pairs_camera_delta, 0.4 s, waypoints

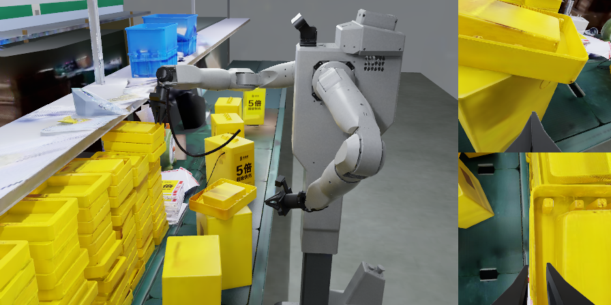R -310 -135 2030, -12 98 -15, -98 -9 17, 16. L 151 195 1809, -80 11 59, 49 -46 74, 0. Base. Camera 1153, 0 -94 -34

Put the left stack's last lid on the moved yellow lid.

R: position x=-33 y=+64 z=-131 rotation rx=+3.7 ry=-3.3 rz=-3.5 grip=+1 | L: position x=+0 y=+0 z=+0 rotation rx=+0.0 ry=-0.1 rz=+0.1 | base forward=+0 left=+0 turn_left=-0.1
